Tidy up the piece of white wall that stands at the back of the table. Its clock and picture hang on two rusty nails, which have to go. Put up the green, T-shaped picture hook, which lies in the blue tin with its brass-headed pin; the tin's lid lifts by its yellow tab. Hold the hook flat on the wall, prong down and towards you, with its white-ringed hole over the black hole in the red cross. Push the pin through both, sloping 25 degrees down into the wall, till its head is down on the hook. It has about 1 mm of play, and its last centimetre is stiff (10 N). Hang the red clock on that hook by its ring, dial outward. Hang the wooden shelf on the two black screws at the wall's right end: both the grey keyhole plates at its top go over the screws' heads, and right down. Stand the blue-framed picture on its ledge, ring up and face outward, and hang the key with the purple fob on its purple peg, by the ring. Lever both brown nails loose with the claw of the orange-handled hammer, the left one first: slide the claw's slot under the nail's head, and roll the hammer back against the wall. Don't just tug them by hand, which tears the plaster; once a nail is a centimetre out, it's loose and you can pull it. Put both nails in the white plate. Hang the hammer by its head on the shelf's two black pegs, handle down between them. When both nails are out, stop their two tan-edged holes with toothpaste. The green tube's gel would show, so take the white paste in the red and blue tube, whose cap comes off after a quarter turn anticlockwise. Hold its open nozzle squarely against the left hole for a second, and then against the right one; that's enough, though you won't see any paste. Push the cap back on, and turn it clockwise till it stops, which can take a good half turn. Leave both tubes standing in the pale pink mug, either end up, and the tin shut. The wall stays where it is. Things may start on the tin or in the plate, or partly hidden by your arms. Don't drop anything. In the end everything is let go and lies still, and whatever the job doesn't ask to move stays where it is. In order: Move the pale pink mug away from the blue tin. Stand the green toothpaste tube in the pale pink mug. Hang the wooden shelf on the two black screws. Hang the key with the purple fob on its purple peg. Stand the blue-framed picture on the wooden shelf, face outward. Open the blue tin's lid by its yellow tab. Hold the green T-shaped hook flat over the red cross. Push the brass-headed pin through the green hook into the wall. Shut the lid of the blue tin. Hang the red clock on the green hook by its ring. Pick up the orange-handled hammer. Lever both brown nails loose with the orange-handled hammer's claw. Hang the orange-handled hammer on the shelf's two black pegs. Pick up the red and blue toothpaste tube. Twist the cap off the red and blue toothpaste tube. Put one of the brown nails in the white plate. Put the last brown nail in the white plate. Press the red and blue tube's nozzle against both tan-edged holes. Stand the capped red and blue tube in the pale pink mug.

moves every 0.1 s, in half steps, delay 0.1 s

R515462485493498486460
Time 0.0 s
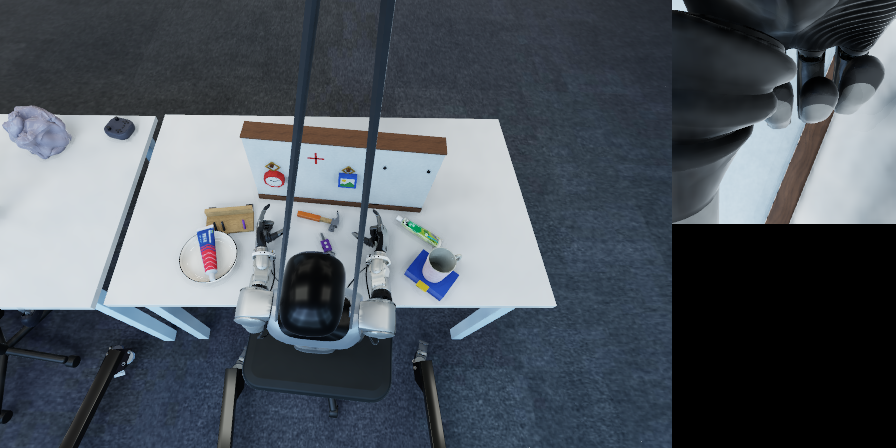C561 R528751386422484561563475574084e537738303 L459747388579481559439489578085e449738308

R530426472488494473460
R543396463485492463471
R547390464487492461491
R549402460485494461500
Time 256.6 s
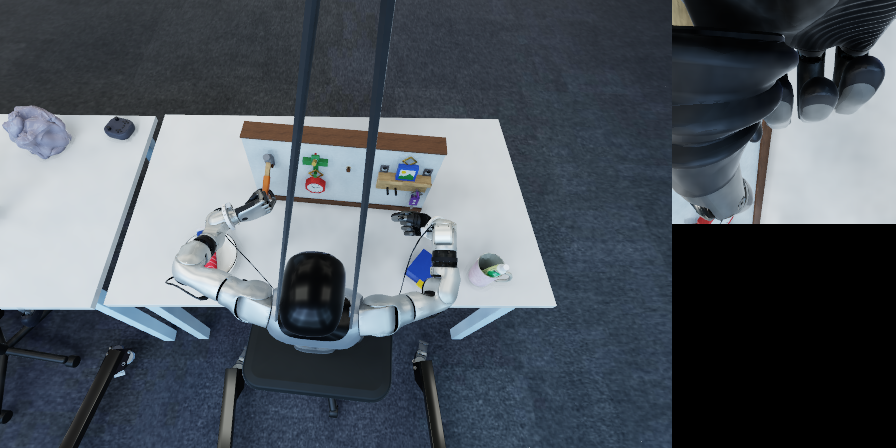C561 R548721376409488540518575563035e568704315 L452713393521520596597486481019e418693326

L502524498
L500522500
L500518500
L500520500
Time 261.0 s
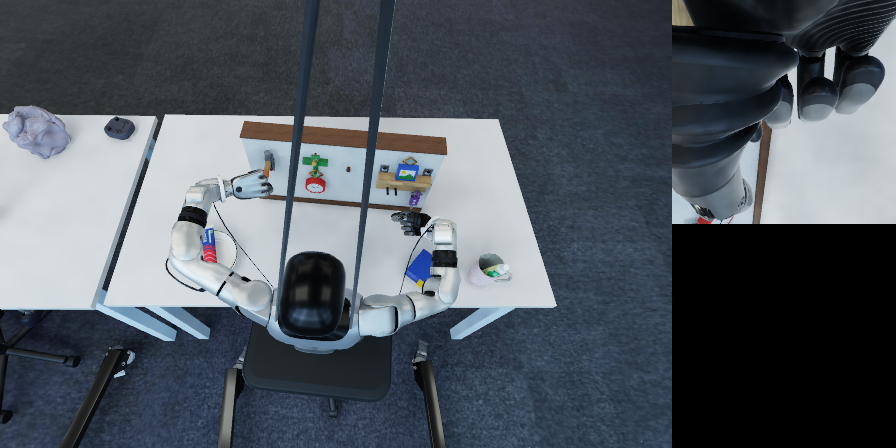C561 R548721376409488540518575563036e568704315 L452702392517577561599485491019e421678328

L505474508510500495490
L505474508510500495490
L505474508510500495490
L505476508508500495490
L505480508508500497490
L505484508508500497490
L505486508508500499490
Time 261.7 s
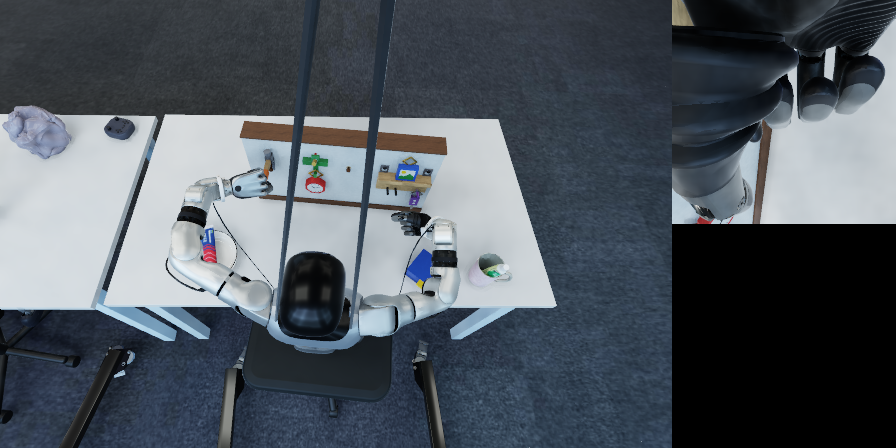C561 R548721376409488540518575563036e568704315 L452701392518577561598484491019e420678328

L505486508508500499490
L504494502522500498490
L502502498538500497490
L504504496550500496490
L508508497548500496490
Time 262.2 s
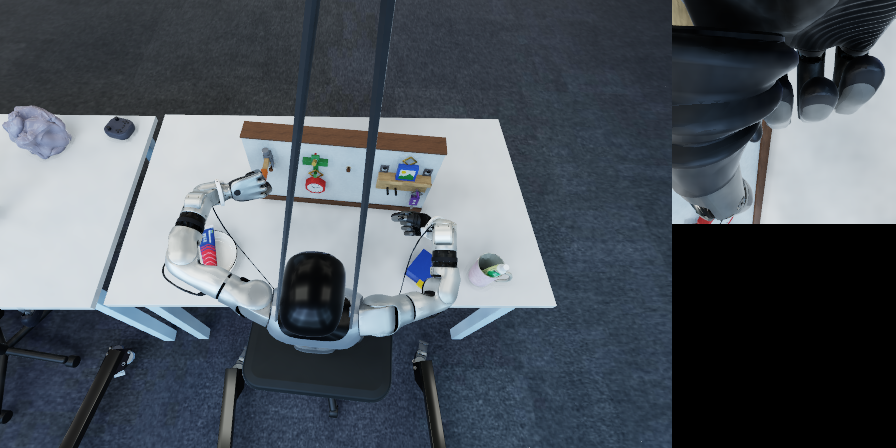C561 R548721376409488540518575563036e568704315 L451702392518565574598484490018e418679325

L512502493542502497490
L509502489536502499490
L504500472526502500490
L501500458516502501490
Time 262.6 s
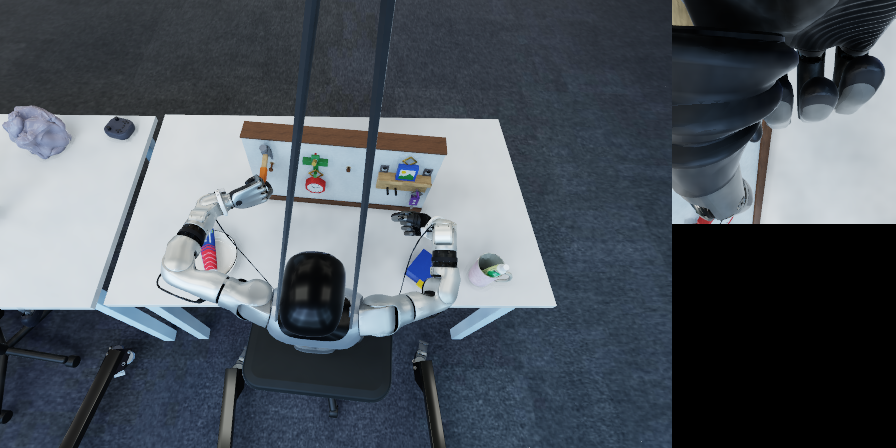C561 R548721376409488540518575563036e568704315 L451701391519546587598484488018e416680319

L512494441508502503490
L527494430504504504490
L551492432500506504490
L568490441498506502490
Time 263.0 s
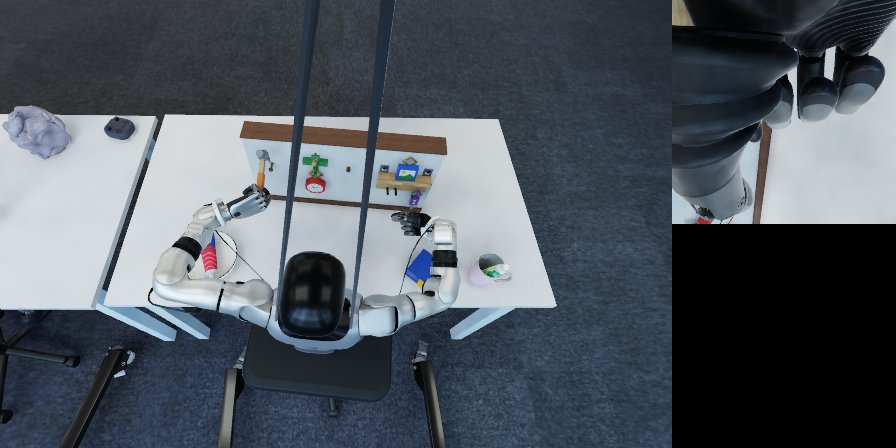C561 R548721376409488540518575563036e568704315 L453697381518539590598485487018e415678312

L569490455496504502490
L571492460496504504490
L576498466496504506490
L582498468496504506490
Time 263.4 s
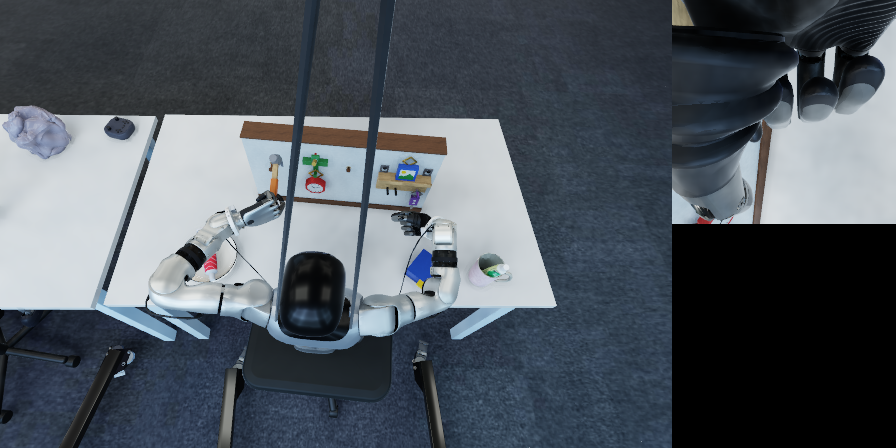C561 R548721376409488540518575563036e568704315 L465692375518538591598485487018e415677309

L584506476496502506490
L585510483496502506490
L583514488498502506490
L580520498501500508490
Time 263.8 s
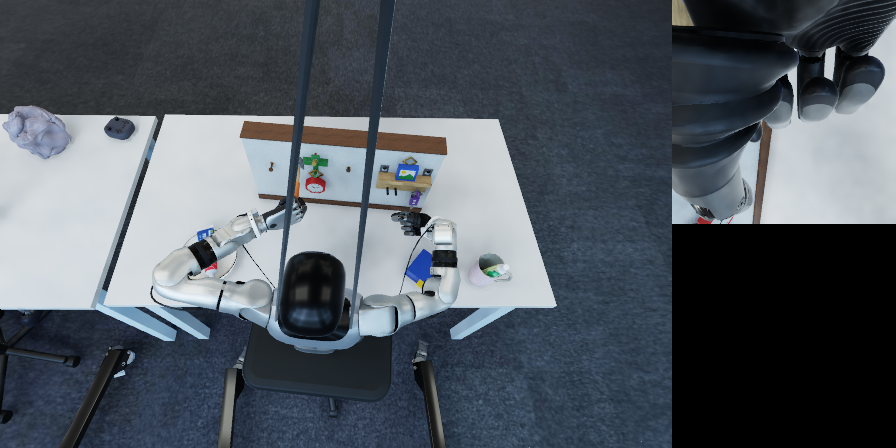C561 R548721376409488540518575563036e568704315 L480691372519539590598485485018e416678317

L579526504501500508490
L577528510502500506490
L570530519504498506490e544542581
L566534525504496506490e550546574
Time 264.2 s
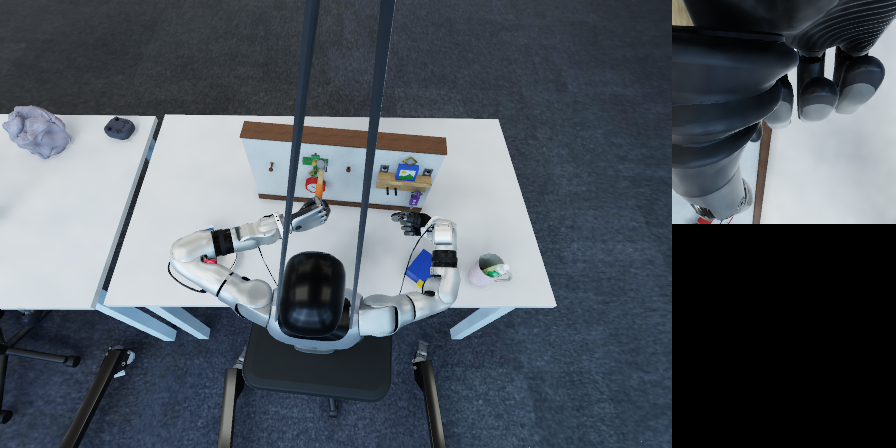C561 R548721376409488540518575563036e568704315 L495695373520539590598486484018e422682331

L560532528505496508490
L540518521507498508490
L528522520507498508490
L525526516504500506490
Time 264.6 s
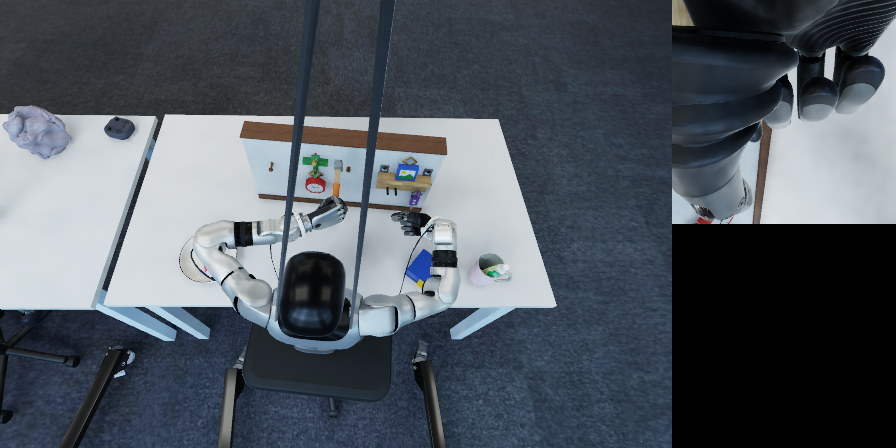C561 R548721376409488540518575563036e568704315 L503698378517539590598488486018e430688341

L531526514504502506490
L523524512
L517520511
L515516507
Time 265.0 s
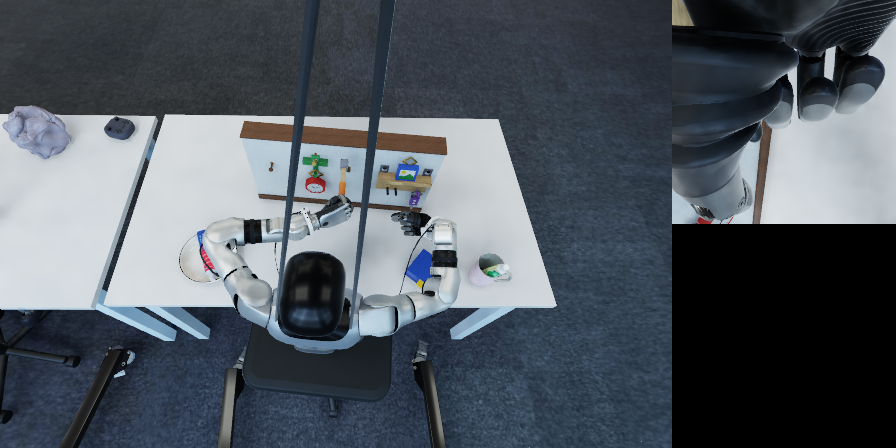C561 R548721376409488540518575563036e568704315 L508701381517538591598489486018e434690344

L514514505
L516514503
L514514501
L514514501
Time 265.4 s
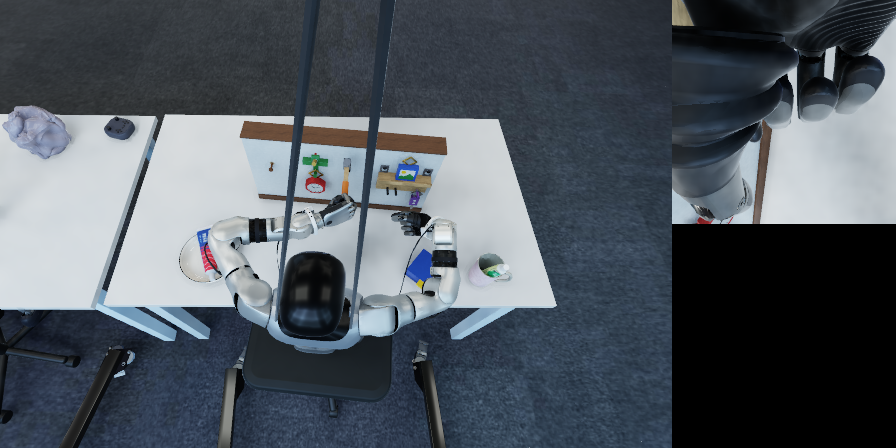C561 R548721376409488540518575563036e568704315 L510703382517538591598489486018e436691345

L510512499
L506510498
L502508494
L503506492
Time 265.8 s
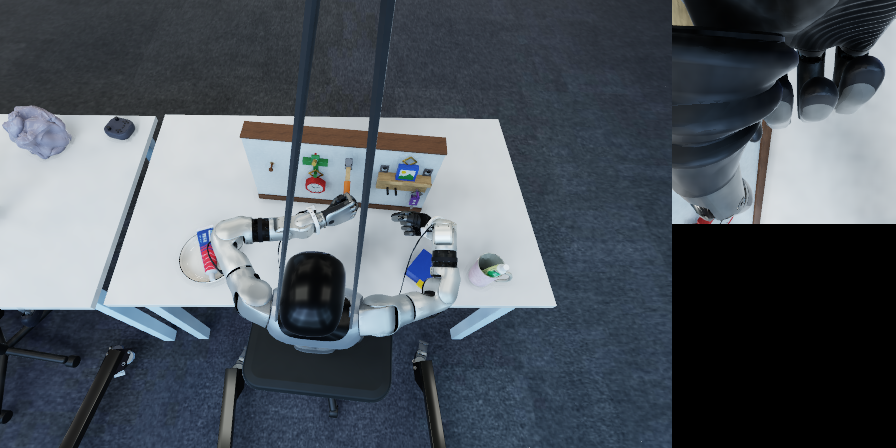C561 R548721376409488540518575563036e568704315 L511704383516538591599489487018e437692346

L503506492
L504506494
L504504494
L504506494
L504506494
L504506494
L504504494
L503504492
L503504492
L504504494
L504506494
L504506494
L504506494
L504506494
L503504492
L503504492
L503504492
L504506494
L504506494
L504506494
L504504494
L504506498
L502508506
L503510510500502502490
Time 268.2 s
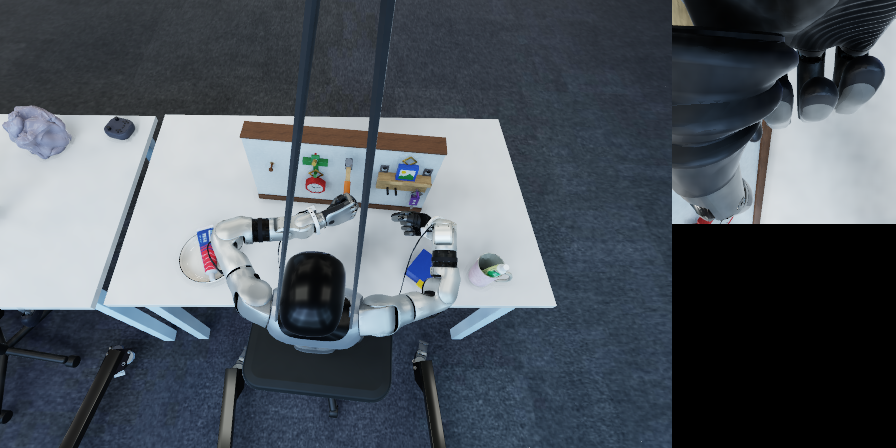C561 R548721376409488540518575563036e568704315 L511704383517538591598489486018e438692346

L503510514
L503510512500502500490
L503508508
L502508506
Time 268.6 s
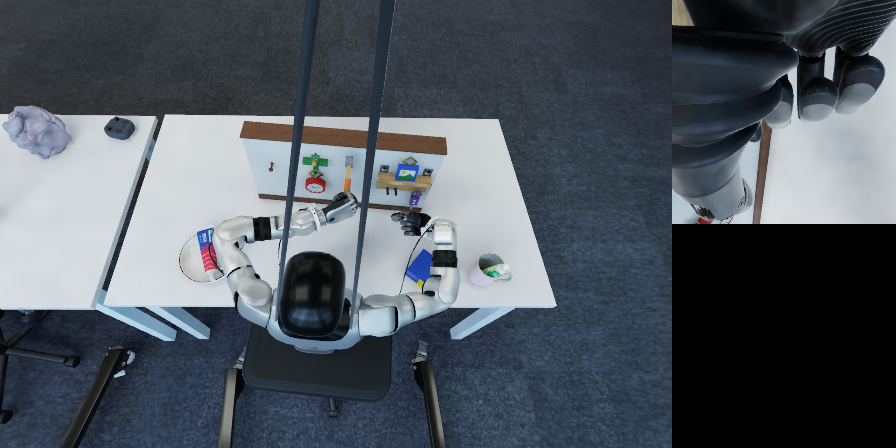C561 R548721376409488540518575563036e568704315 L511705386517538591598489487018e438693346

L504506506
L505506508
L503506508
L505506508
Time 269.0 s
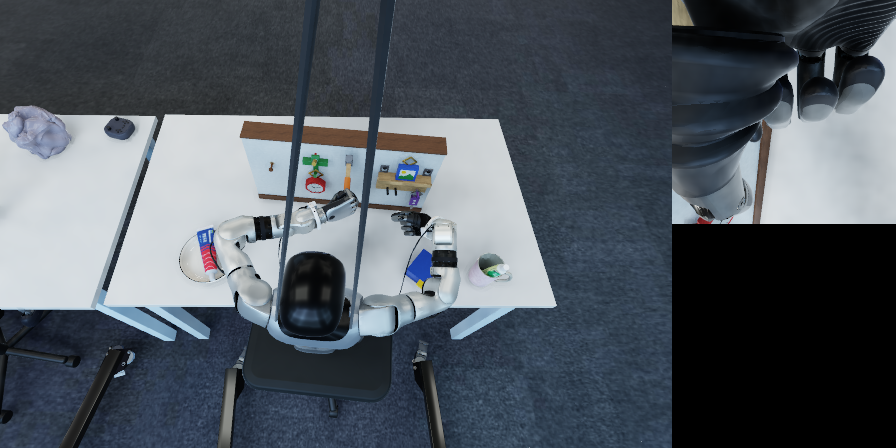C561 R548721376409488540518575563036e568704315 L511705388517538591598489486018e439693347

L503504508
L500500500
L500500500500500500490
hold
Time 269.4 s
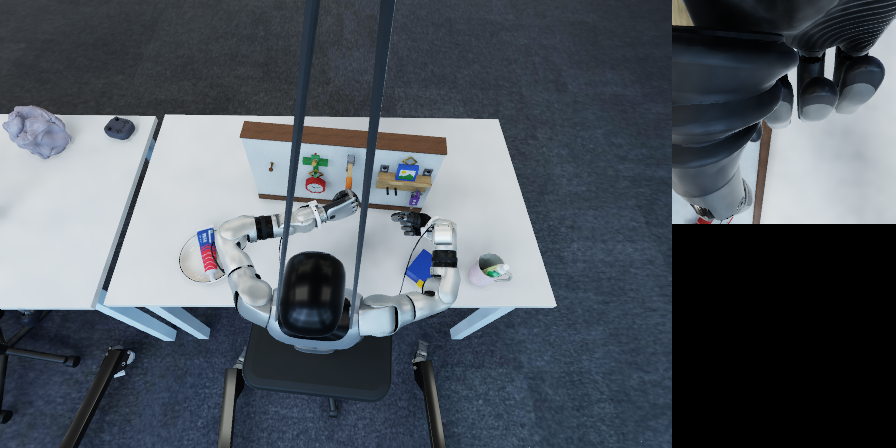C561 R548721376409488540518575563036e568704315 L512706388519538590598488484018e439693347

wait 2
L498504498
L494506498500498500490
L494514498
L496522498
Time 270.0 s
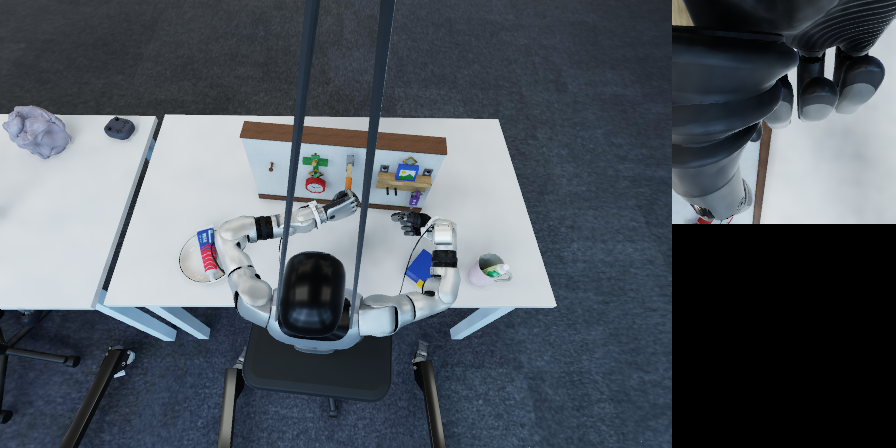C561 R548721376409488540518575563036e568704315 L512706388519538590598487485018e439694347

L498526498
L500528498
L500526498
L500528498
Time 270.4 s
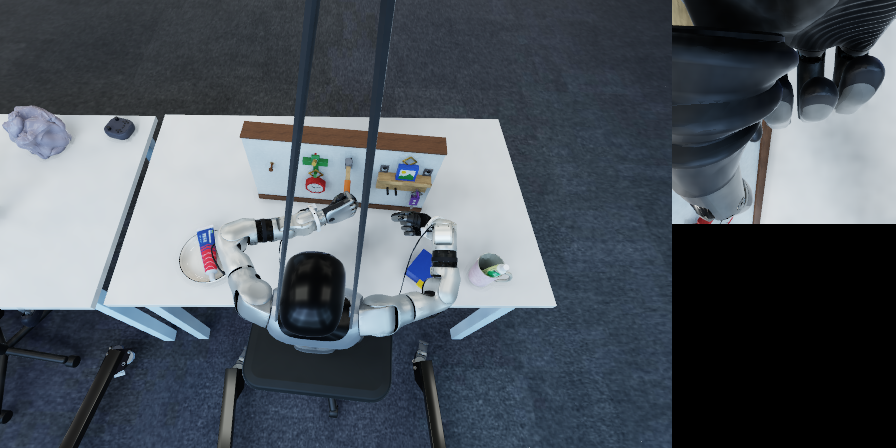C561 R548721376409488540518575563036e568704315 L511710388518538591598487486018e439697346

L500528498
L500526498
L500520498
L500520498e504496502
